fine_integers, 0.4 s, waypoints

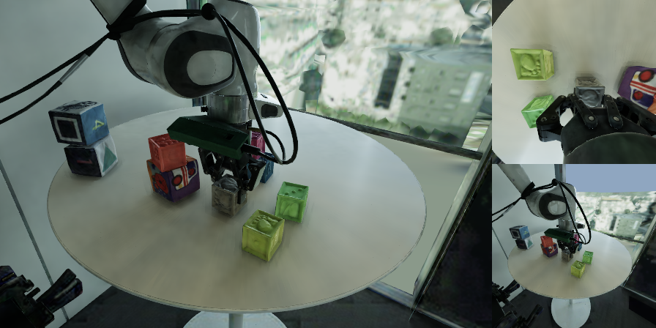R 546 -109 34, 0 0 -100, -6 100 0, 50. Camera 146 -404 386, 73 47 -49, 56 -83 4
54582,-10879,3433,930,-31360,-23,4958

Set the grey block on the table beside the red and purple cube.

54496,-10727,2761,934,-31350,-54,978
